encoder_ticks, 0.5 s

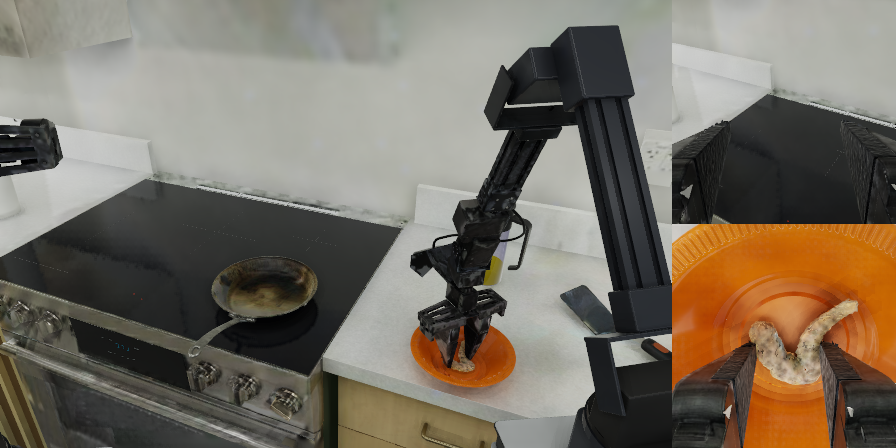R joints 7 37 27 0 23 -15, 352 -257 15, 2 0 -100, 34 -94 1, 36. L joints 2 -54 67 2 -14 -1, 303 314 443, 100 6 -3, 6 -100 0, 66. Camera -289 3 627, 88 -8 -48, -9 -100 0
2124,2472,2351,2047,2309,1882,36,2067,1436,2812,2074,1894,2041,66

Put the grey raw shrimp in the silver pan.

2123,2379,2370,2047,2383,1881,34,2067,1436,2812,2074,1894,2041,66
